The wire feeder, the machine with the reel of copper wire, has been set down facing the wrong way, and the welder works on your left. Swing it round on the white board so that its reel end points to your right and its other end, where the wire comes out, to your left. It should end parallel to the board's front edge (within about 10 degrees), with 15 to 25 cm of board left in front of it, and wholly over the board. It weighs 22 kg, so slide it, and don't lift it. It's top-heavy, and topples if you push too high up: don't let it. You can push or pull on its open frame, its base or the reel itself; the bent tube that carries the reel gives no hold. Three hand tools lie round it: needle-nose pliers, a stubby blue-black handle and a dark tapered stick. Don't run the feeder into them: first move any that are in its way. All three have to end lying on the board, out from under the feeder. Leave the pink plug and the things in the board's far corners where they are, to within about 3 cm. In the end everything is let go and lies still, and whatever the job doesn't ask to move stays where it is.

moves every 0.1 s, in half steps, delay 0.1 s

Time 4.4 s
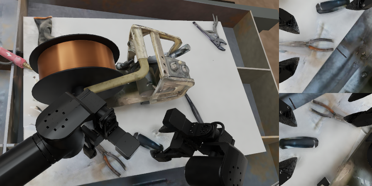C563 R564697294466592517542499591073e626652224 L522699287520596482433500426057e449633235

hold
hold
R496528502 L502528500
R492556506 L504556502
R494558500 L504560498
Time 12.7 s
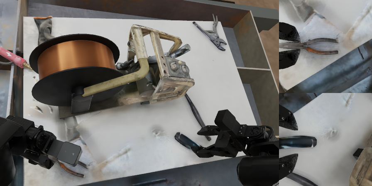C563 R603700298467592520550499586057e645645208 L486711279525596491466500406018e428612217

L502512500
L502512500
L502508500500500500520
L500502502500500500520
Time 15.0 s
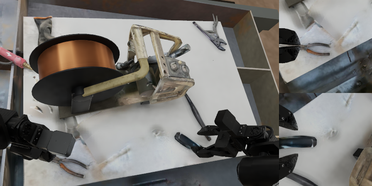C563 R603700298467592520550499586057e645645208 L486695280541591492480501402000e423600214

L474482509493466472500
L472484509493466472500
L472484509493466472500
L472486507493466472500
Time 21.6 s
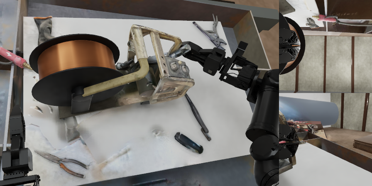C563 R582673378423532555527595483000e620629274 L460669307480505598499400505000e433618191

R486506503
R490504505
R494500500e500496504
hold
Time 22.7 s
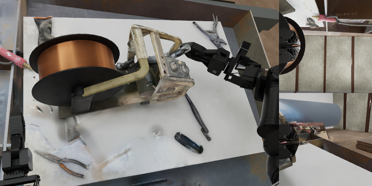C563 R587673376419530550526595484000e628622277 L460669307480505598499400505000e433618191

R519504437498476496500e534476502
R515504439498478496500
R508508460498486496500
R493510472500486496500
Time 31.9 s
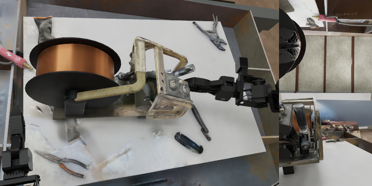C563 R584676341406530518530595495000e650622264 L460669307480505598499400504000e433618191

R487516451492490498500
R487516449492490500500
R485516451492492500500
R485516451492492498500e515498485
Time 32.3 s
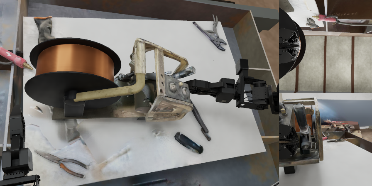C563 R584676339406530518530595495000e652623262 L460669307480505598499400504000e433618191

R485516451492490498500e517494487
R485518445490488499500
R485516447492490500500
R485516447492490500500
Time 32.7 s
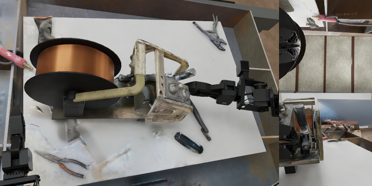C563 R584676337406530518530595495000e655622260 L460669307480505598499400504000e433618191

R485516447492490500500
R485516447492490498500
R483516447492490498500
R483516447492490500500e513496487
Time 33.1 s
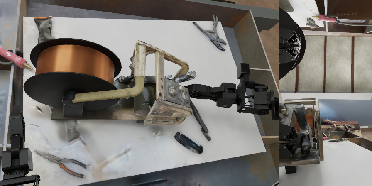C563 R584676335407531518530595495000e657622258 L460669307480505598499400504000e433618191

R483516447492490500500e513494489
R483518443492488498500
R483516443492488500500
R483516443492490500500
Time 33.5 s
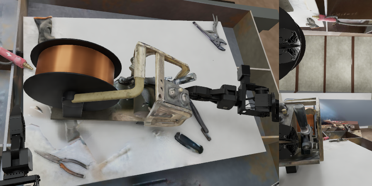C563 R584675333406530518530595495000e659621256 L460669307480505598499400504000e433618191

R483518443492490500500
R481516443492488500500
R481516443492488498500
R481516443492490498500
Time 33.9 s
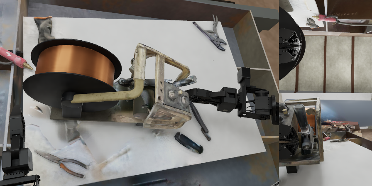C563 R584675331407530518530595495000e660622253 L460669307480505598499400504000e433618191

R481516443492490500500
R481516443492488500500
R481516443492488500500
R481516441492488500500
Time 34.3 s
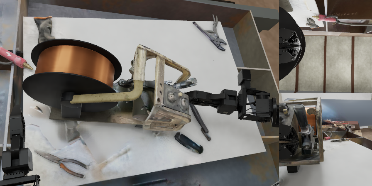C563 R583675329407530518530595495000e662622251 L460669307480505598499400504000e433618191

R481516441492488500500
R481516441492490500500
R481516443492490500500
R481516441492488500500
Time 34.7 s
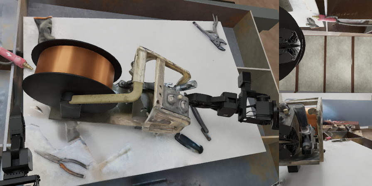C563 R583676326406530519530595495000e663622249 L460669307480505598499400504000e433618191

R481514441492488500500
R481514441492488500500
R481516441492490498500
R481514443492490498500
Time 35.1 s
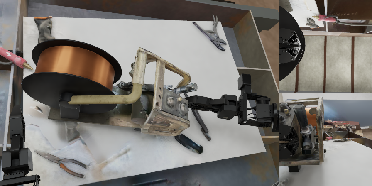C563 R583676324407530519530595495000e664621247 L460669307480505598499400504000e433618191

R481514441492488500500
R481514441492488500500
R481514441492488500500
R481514443492488500500
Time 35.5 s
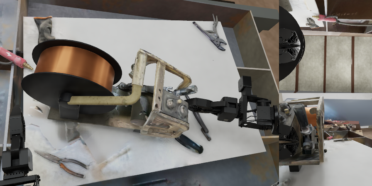C563 R583676322407531518530595495000e665621246 L460669307480505598499400504000e433618191

R479514445492488500500
R484512457494492500500
R488510467496492500500
R488510467494492500500
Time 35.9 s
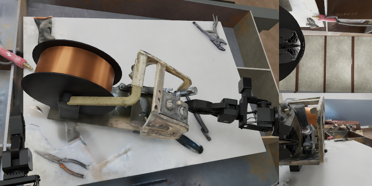C563 R583676321407531519530595496000e666621245 L460669307480505598499400504000e433618191

R489510473494492498500
R491508476496494500500
R493506480
R493506484496496500500
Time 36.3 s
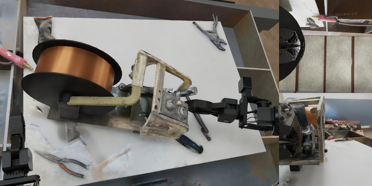C563 R583676321407531518530595496000e666621245 L460669307480505598499400504000e433618191

R495506488498498498500
R496504492
R495502490
R497502490
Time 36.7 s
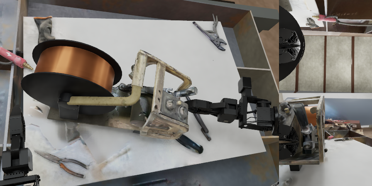C563 R583676321407532518531595495000e665621245 L460669307480505598499400504000e433618191

R497502490
R497502490
R497502490
R495502490
R495502490
R497502490
R497502490
R495502490
R495502490
R497502490
R497502490
R508500504
R519498515
R539494520 L502508508
R555488525502500500500 L505518516
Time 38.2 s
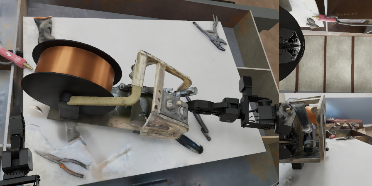C563 R586675322406531515531595495000e664620249 L460669307480505598499400505000e433619191

R548486542502496498500 L507520522
R529482563502494496500 L505520522
R512476575504494498500 L505520522
R508476578504494498500 L505520520
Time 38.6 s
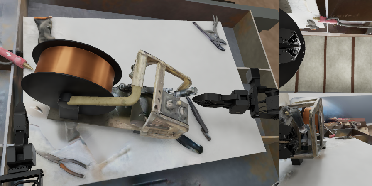C563 R594674330406533510533594496000e658615261 L461674312480505598499400505000e436624193

R496478572502490498500 L507520522
R484478569502488496500 L507520522
R460484544502488496500 L505518520
R451490525504488498500 L505514516
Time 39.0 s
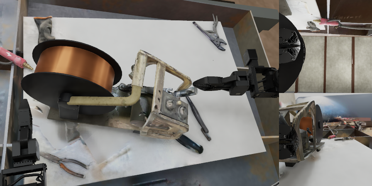C563 R590670341406535502535594498000e645609277 L463678315479505598499400505000e438627195

R466498510502492500500 L503508512
R472500505502494500500 L502504508
R474500503502494500500 L502504506
R470498504502494500500 L502504506
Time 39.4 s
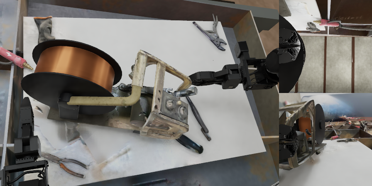C563 R584670342406535497535594500000e637607282 L463679317479505598499400504000e440629196

R476496505 L502504504
R482498505502496500500 L502502504
R486496505e486492509
R488498503 L502500504
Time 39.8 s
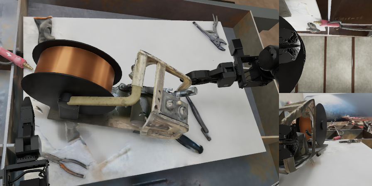C563 R579670342406534494534594502000e634607284 L463680318479505598499400505000e440630197

R494502498 L502500506
R492498496502498502500 L502500508
R490496499 L500500506
R490498499 L500500506
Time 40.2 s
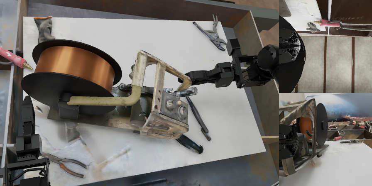C563 R578670341407535493535594502000e634607284 L463680318479505598499400504000e440630197

R492498500 L500500504
R498496504e500494502
R498496504
R506502504
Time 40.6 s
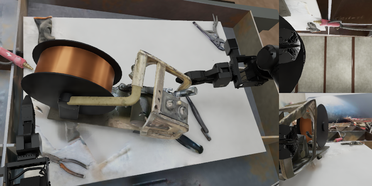C563 R577670340406534493534594502000e635607284 L463680319479505598499400504000e441630197

R502500504
R500498504
R500498504
R500498504
R498498504
R498498504
R500498504
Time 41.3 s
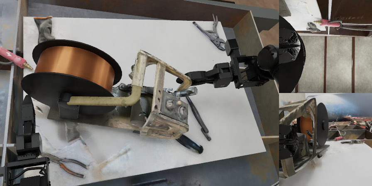C563 R577670340407535493535594502000e635606284 L463680319480505598499400504000e441630197

R500496506
R500498506
R498498506
R496498504
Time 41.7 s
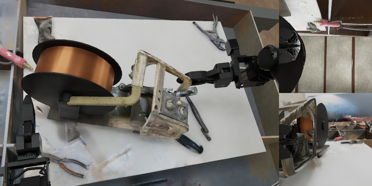C563 R578670340406535493535594502000e635606284 L463680319480505598499400504000e441630197

R498498504
R498496504
R498496504
R494500498502498500500 L503486510502500500500
R489502491502496500500 L503472520506500500500
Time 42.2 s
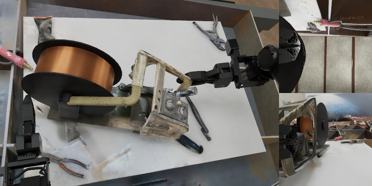C563 R577671340407535492535594502000e635606283 L464679319480505598499400505000e441630197

R491504488500496500500 L503460526510500499500
R493506482 L506448534514502499500
R493508478496496500500 L508442538516502499500
R493510476494496500500 L508438540518504501500
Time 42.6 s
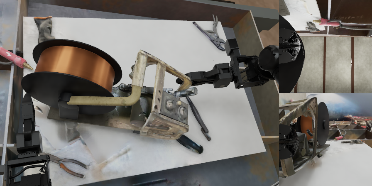C563 R577671340407535492535594504000e637607283 L463679320479504598500400504000e441631198

R500500500500500500500 L500500500500500500500
R500500500 L500500500
R500498508 L498490506
R498498508
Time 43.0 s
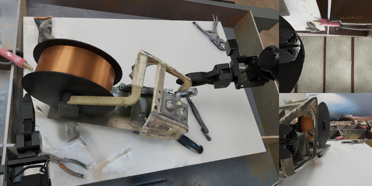C563 R578671339407535492535594503000e637607283 L463679320479505598499400505000e441631198

R496498506e490496505
R500498504
R500498504
R500498504
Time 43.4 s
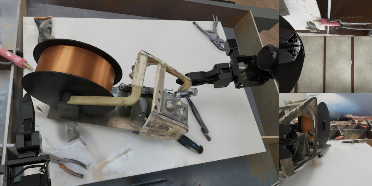C563 R577671340407536492535593503000e635606284 L463679320479504598499400504000e442632198

R500498504
R500498504
R500498504 L502502496500484500500
R500498504 L504502492500472500500
R498498504 L516504495500478496500
R498498504 L512500499500476498500
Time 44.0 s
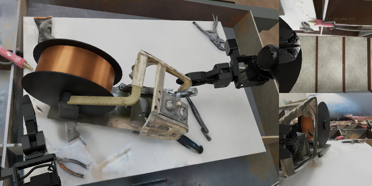C563 R577671340407536492535593503000e635606284 L463680318465505594499400505000e450639200

R500498504 L506498500500466500500
R500498504 L512502501500462498500
L512502503500462498500e614556534
L510498507502462498500e620548540
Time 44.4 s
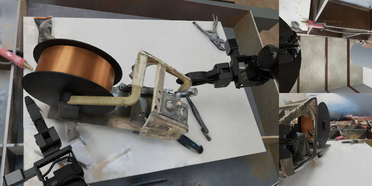C563 R577671340407535492535594503000e635606284 L463679318442504581499400504000e466648206

L508504506500460496500
L506498508500476498500
L504494508502494500500
L496498500
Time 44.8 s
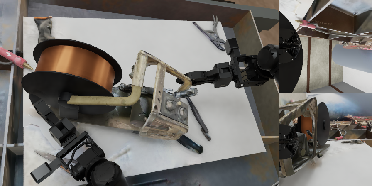C563 R577671340407535492535594503000e635606284 L464680319429505570497400504000e481653212

hold
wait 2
R498502494498498500500 L503492510502500500500
R495506490 L507484518506502500500
R495508488 L509480522506502500500
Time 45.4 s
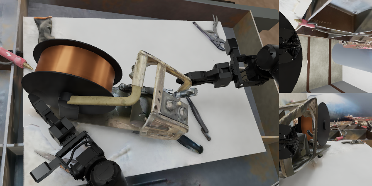C563 R577671340407536491535593503000e635606284 L464679319429504570497400503000e481653212

R499506486496498500500 L511478523506504500500
R499506486 L513476527508504500500e518502501
R499510484 L516472529510506499500e522504497
R500500500500500500500 L500500500500500500500
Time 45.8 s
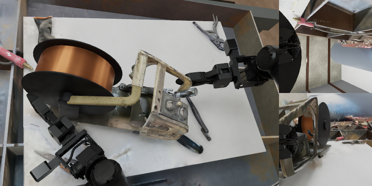C563 R577671339407535491535594503000e635607283 L463678319428503569499400503000e481653213

L500500500
L502492506
hold
hold
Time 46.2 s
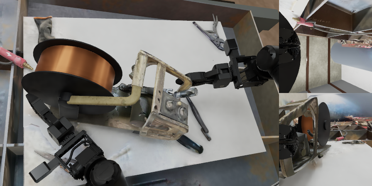C563 R577671339407535491535594504000e635607284 L463678319428504569498400503000e479653212

hold
R500500500 L504494502500508500500
R502500502 L506492502500516498500
R502500504 L506490500500520498500
R502500504 L506494498500514498500e478494465
L504498498500506500500e501500476
